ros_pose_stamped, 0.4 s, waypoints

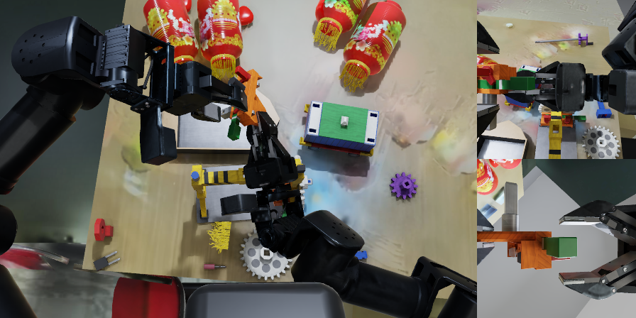R 433 -20 324, 97 19 12, 6 -74 67, 10. L 429 35 405, -4 -67 -74, -6 74 -67, 55. Camera 155 20 1162, 24 0 -97, 0 -100 0
right_pose: {position: {x: 0.4333, y: -0.0196, z: 0.3239}, orientation: {x: 0.593, y: 0.298, z: 0.721, w: 0.200}}
right_gripper: {position: 0.0102}
left_pose: {position: {x: 0.4290, y: 0.0355, z: 0.4053}, orientation: {x: 0.022, y: -0.933, z: 0.358, w: 0.032}}
left_gripper: {position: 0.0548}

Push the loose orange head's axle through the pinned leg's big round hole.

right_pose: {position: {x: 0.4333, y: -0.0198, z: 0.3241}, orientation: {x: 0.593, y: 0.298, z: 0.721, w: 0.200}}
right_gripper: {position: 0.0000}
left_pose: {position: {x: 0.4275, y: 0.0180, z: 0.3864}, orientation: {x: 0.022, y: -0.933, z: 0.359, w: 0.034}}
left_gripper: {position: 0.0559}
